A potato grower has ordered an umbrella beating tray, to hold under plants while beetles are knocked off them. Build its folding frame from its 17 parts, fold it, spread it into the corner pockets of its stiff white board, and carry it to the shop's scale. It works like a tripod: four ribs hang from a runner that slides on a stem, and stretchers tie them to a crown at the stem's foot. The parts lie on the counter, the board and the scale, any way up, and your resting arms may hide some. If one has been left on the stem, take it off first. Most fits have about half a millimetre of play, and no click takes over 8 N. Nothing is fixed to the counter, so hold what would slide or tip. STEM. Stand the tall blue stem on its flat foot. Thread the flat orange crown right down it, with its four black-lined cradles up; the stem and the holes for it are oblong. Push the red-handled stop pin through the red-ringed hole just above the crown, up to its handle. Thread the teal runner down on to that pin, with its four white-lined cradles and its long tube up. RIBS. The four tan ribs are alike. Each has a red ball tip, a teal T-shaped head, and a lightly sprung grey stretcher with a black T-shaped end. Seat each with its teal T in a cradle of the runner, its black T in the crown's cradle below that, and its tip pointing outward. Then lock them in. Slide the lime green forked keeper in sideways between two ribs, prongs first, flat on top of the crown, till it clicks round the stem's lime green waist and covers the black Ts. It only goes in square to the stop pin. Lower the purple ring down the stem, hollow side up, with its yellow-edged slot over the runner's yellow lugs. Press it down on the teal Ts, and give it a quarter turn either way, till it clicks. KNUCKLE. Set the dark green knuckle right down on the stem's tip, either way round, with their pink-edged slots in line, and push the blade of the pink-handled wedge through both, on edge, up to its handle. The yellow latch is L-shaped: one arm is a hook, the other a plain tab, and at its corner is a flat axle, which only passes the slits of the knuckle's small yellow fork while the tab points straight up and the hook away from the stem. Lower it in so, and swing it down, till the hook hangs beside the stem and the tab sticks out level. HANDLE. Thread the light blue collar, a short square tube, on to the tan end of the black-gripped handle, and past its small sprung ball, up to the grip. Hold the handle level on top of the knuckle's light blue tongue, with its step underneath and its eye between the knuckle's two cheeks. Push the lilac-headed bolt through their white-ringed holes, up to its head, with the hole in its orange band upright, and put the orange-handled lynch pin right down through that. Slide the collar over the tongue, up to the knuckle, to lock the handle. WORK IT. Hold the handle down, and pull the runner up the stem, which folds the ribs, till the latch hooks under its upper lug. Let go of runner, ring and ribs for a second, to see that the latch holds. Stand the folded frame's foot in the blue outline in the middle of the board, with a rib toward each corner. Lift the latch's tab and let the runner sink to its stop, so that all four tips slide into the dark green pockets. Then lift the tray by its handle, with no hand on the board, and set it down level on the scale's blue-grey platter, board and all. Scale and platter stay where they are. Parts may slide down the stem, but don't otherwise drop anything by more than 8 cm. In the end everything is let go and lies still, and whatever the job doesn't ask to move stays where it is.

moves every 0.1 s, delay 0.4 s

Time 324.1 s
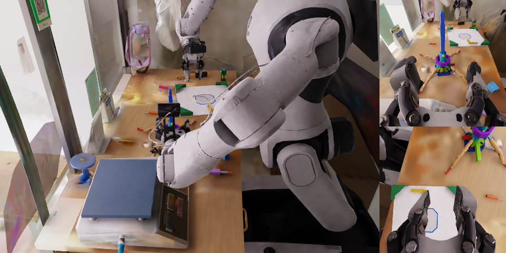C536 R507669567512570430401502485044e544559612 L486659474490508599600500510081e529590381

R517507533509501501500e519494508
R511504520506501501500e514498507
R510504520505501501500
R514505527507500501500
R517507533509501501500
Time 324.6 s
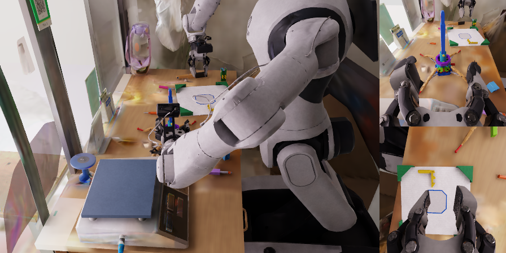C536 R513672581510579440401502485044e550556614 L486659474490508599600500510081e529590381

R510504520506501501500
R511504521506501501500
R514506527508500501500
R517507533509500501500
R511504520506500501500
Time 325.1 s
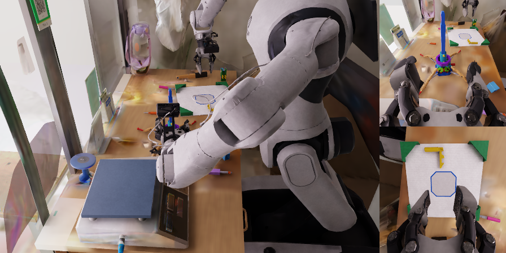C536 R520675594508586450401502487044e557553616 L486659474490508599600500510081e529590381

R511504521506501500500
R514506527508501501500
R517507534509501501500
R512504521506500500500
R511504522506500501500
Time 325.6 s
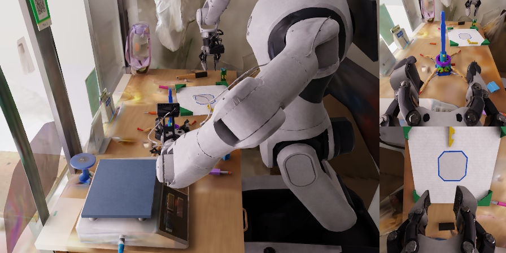C536 R526678606506592461401501488044e560551616 L486659474490508599600500510081e529590381

R513505528508500502500
R518507533509501500500
R511504520506501500500
R511504521506501501500
R514506527508500501500
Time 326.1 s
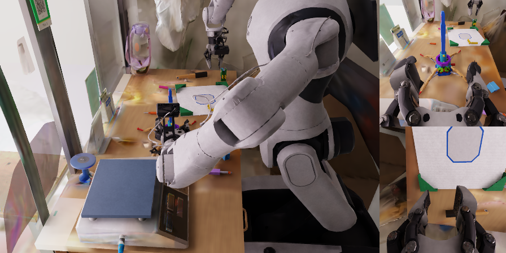C536 R532680620503596473401500489044e562549616 L486659474490508599600500510081e529590381

R517507531509501500500e496501499
R511505521506501501500e495501499
R511504518505500500500
R510504518504500500500
R510503517504500500500
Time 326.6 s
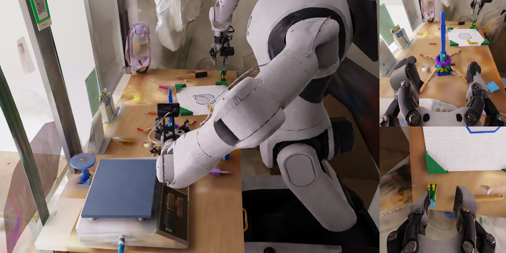C536 R539683633501599486400500490044e564549617 L486659474490508599600500510081e529590381

R509503514504501500500
R507503511503501500500
R504502508502500500500
R504502507502500500500
R504502507
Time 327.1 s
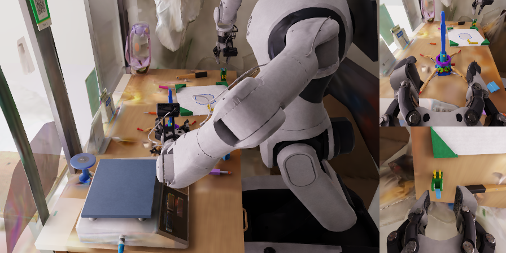C536 R543685642500600494400500491044e563550617 L486659474490508599600500510081e529590381

R504502506502500500500
R504502506
R504502505502500499500
R503501503
R502501501
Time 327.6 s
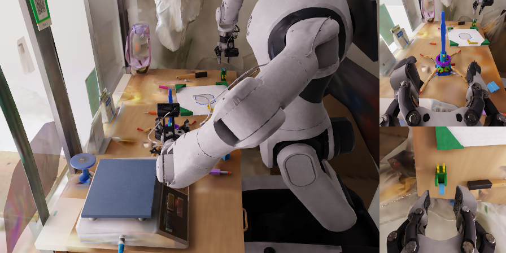C536 R545686646500600498400499491044e563551617 L486659474490508599600500510081e529590381

hold
hold
R500510500
R500518501500499500500
R501520500
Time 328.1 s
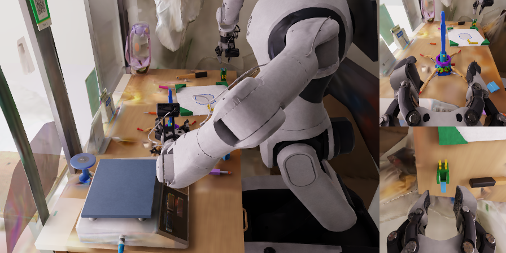C536 R546686648500600500400500491044e563551618 L486659474490508599600500510081e529590381

R500512500
R500510500
R500510501
R501510500
R500507500
R500506501
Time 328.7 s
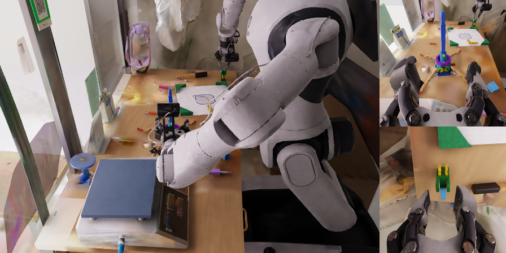C536 R546693648500600500400500491044e564556620 L486659474490508599600500510081e529590381

R500507501
R500507501
R501507500
R501504500
R501502500500499500467e495501499
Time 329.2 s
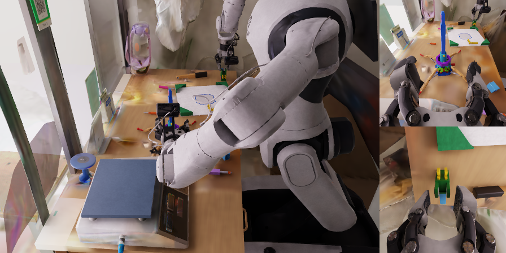C536 R546697648500600500400500491044e564560622 L486659474490508599600500510081e529590381

R500500501500499500467e495500498
R500500501500500500479
R500500500500500500483
R500500500500500500483
R500500500500500500483
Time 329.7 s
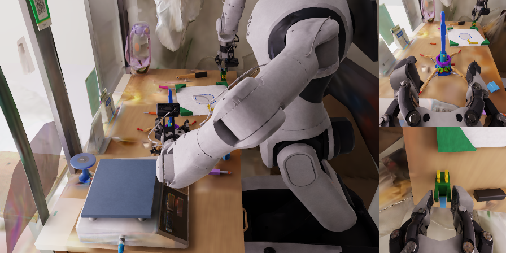C536 R546699648500600500400500490030e564562622 L486659474490508599600500510081e529590381

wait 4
R499494500
R499489500
R499477500
R500468500
R499479501
R500493500
hold
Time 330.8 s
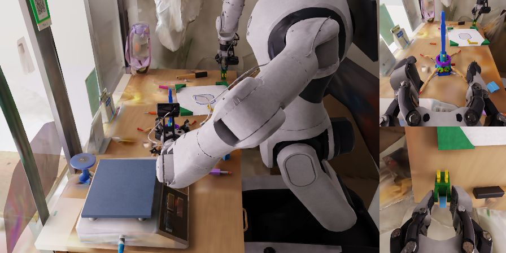C536 R546695648500600500400500490029e563559621 L486659474490508599600500510081e529590381

hold
hold
hold
R498488494
R496476489
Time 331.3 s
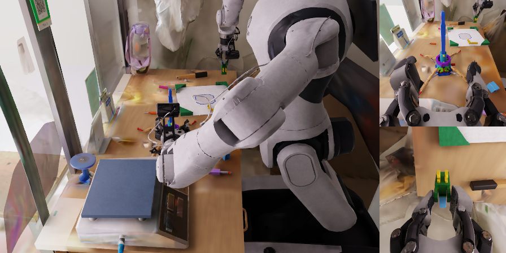C536 R546689648500600500401500490029e562552618 L486659474490508599600500510081e529590381

R490470474500498500490
R487470460
R486477459
R487483464e493479479
R489486467e492482480
R493491479
R493492479500498500490
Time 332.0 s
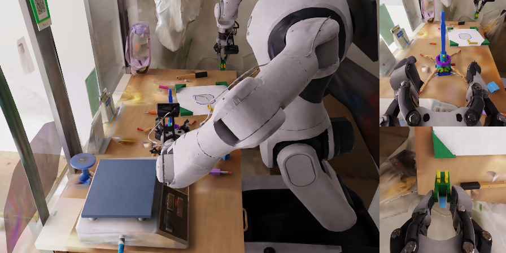C536 R542677636500600500401500489029e561541610 L486659474490508599600500510081e529590381

R490490473
R488488466
R492492478
R492493479
R490491473
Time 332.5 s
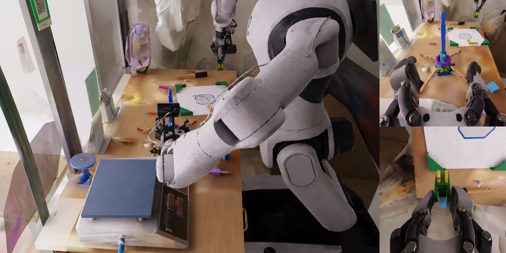C536 R537671622500600500401500488029e559534603 L486659474490508599600500510081e529590381

R487489466500498500490
R491492478e496493487
R491492478
R490491472
R488490467
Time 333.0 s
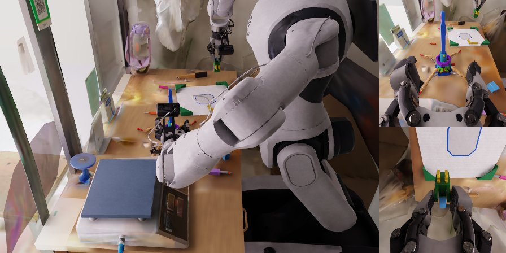C536 R532666608500600500401500488029e559529597 L486659474490508599600500510081e529590381

R492493479
R491493479
R489491473500498500490
R487489467
R492493479
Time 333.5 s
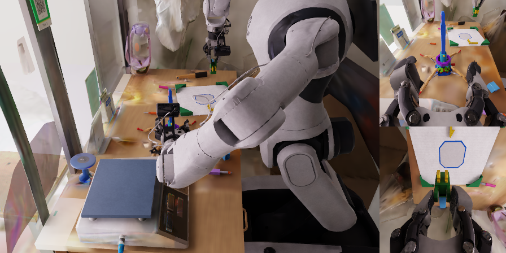C536 R527662595500600500401500487029e558525590 L486659474490508599600500510081e529590381

R492493479
R489491473
R486489467
R491493479
R491493480
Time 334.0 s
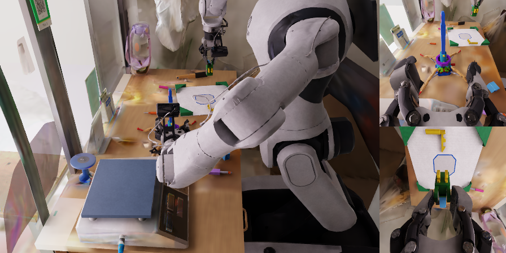C536 R522658583499600500401499486029e557523584 L486659474490508599600500510081e529590381

R489491474501499499490
R485489468
R490493479e498499495
R491493480500498501490e499500497
R489491472
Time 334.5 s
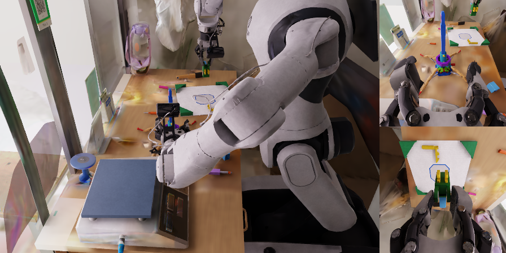C536 R517654570500600500401500486029e556521577 L486659474490508599600500510081e529590381

R485488468
R489493480
R490493480500498500490
R489491474
R484488468
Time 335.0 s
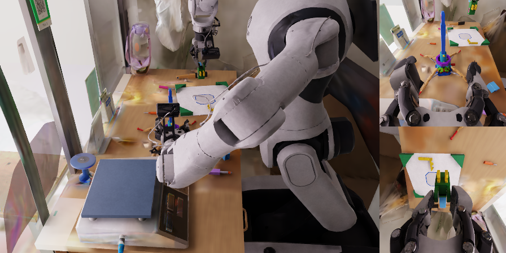C536 R512649557500600500401500485029e554520570 L486659474490508599600500510081e529590381

R490493480e496501494
R489493480501498500490e495502496
R488490472
R483488467
R489493480
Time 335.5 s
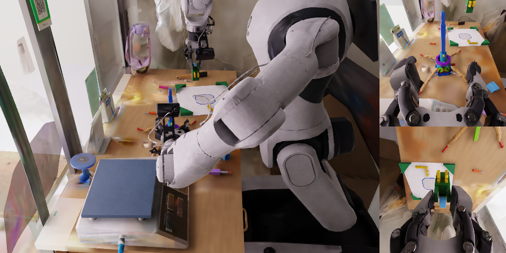C536 R506644544500600500401500484029e553519562 L486659474490508599600500510081e529590381

R489493480
R487490474500499500490e493504492
R483488468e490506493
R490493479
R489493480500498500490
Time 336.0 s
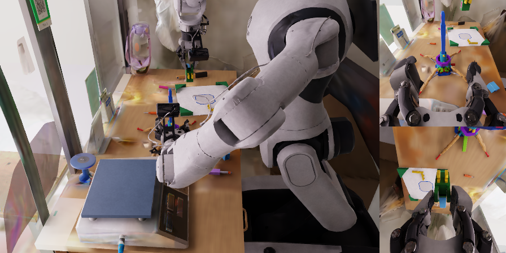C536 R500640533500600500401500483029e550520556 L486659474490508599600500510081e529590381

R486491476
R483491472e486509496
R488494479e485509505
R490498482498499499490
R488501487
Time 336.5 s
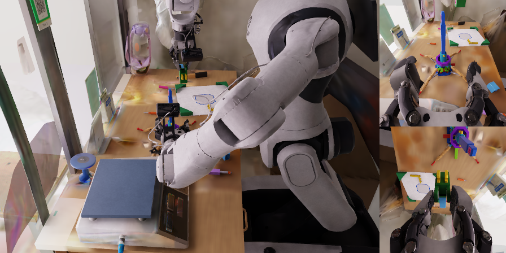C536 R493635521500600500402500482029e547522552 L486659474490508599600500510081e529590381

R489502490500499500490
R492502492e486510508
R493502494e485510513
R495502492
R496501493
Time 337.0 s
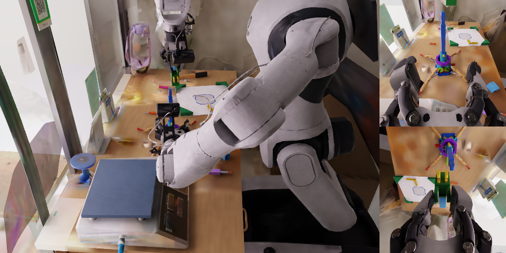C536 R487633512500600500402500481029e541526550 L486659474490508599600500510081e529590381

R496501495
R496501495500499500490e490508508
R495501495e489509510
R497501495
R499500498
